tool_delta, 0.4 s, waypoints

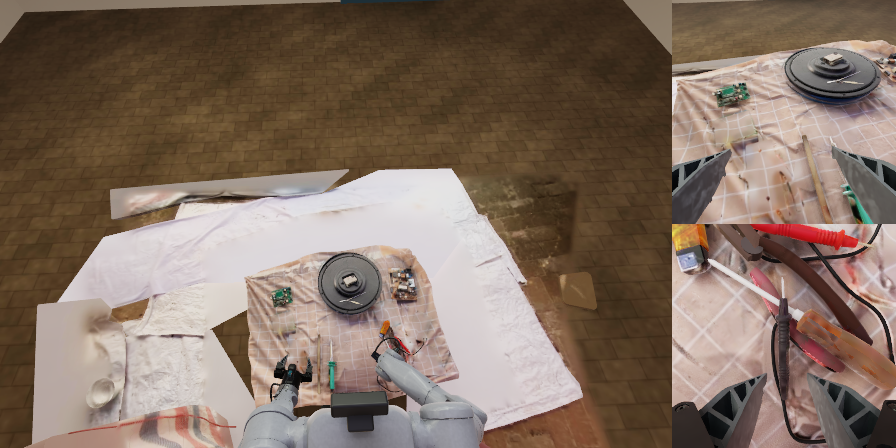R 199 1541 168, 8 99 10, 79 0 -61, 32. L -164 1382 172, 9 62 78, 99 0 -11, 83. Camera 1578, -1 87 49, 100 1 0

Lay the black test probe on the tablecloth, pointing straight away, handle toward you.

R501498521500500500495
